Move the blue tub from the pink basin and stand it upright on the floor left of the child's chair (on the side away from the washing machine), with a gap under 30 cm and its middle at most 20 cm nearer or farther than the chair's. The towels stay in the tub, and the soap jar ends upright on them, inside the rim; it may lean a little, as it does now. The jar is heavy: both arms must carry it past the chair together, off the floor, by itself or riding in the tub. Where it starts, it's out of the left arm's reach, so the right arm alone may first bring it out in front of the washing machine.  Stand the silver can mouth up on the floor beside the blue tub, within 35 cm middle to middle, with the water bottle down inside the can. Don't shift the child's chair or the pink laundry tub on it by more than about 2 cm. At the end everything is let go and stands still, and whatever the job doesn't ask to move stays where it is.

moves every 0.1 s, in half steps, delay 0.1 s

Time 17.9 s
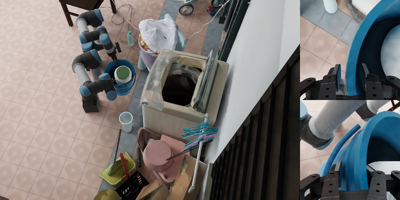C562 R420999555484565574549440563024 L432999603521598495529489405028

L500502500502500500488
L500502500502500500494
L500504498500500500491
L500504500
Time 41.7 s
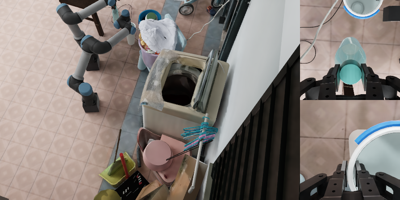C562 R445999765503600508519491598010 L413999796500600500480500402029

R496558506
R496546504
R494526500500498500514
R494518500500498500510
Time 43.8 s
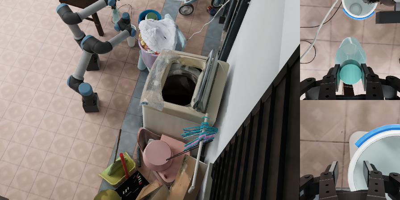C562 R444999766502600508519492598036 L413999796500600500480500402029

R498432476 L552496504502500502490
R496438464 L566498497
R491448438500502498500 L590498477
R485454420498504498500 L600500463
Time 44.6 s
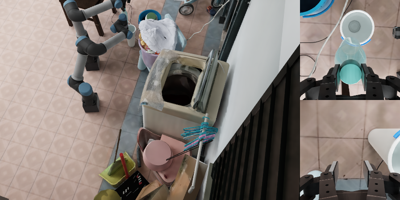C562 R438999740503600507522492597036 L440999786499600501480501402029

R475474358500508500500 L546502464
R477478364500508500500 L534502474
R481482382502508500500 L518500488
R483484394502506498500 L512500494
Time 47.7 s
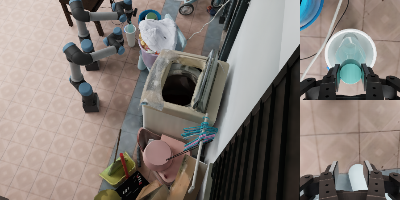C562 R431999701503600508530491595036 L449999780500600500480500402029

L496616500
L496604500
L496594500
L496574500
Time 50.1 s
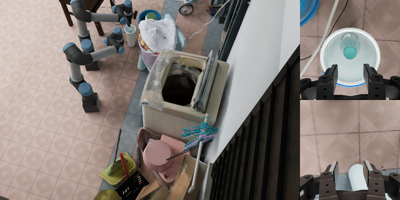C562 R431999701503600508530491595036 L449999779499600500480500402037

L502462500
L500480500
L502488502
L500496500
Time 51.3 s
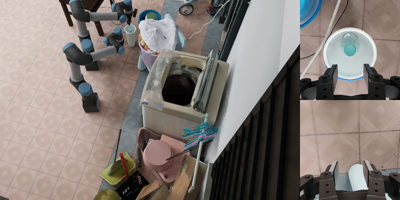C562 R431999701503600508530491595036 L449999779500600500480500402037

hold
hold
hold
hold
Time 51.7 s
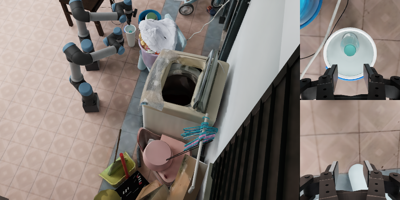C562 R431999701503600508530491595036 L449999779500600500480500402037

done
